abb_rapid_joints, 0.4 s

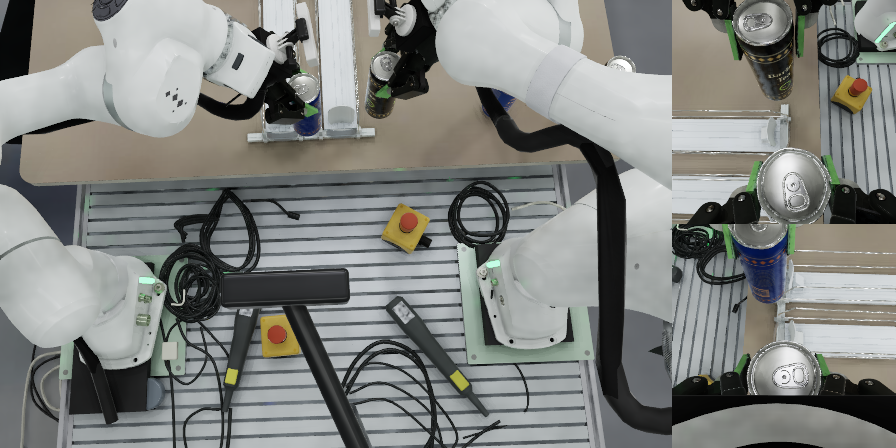R joints 31 -41 4 -156 35 128 -75, 281 -121 213, -1 48 -87, 100 3 0, 54. L joints -51 -29 -3 -153 -37 149 61, 254 -1 206, 5 -57 -82, -100 -9 0, 52. Camera -142 -24 992, 23 -2 -97, -5 -100 1
T_ROB_R: MoveAbsJ [31.3,-41.1,3.8,-156.0,35.2,127.9,-75.3], vmax, fine, tool0;
T_ROB_R: g_MoveTo 53.6;
T_ROB_L: MoveAbsJ [-51.3,-28.7,-2.6,-153.2,-37.5,149.2,60.7], vmax, fine, tool0;
T_ROB_L: g_MoveTo 51.8;

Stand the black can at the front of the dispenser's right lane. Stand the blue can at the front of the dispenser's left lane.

T_ROB_R: MoveAbsJ [33.8,-39.7,8.0,-155.4,37.6,131.0,-71.2], vmax, fine, tool0;
T_ROB_R: g_MoveTo 14.0;
T_ROB_L: MoveAbsJ [-50.1,-34.1,-1.4,-156.7,-36.3,146.5,61.8], vmax, fine, tool0;
T_ROB_L: g_MoveTo 12.1;
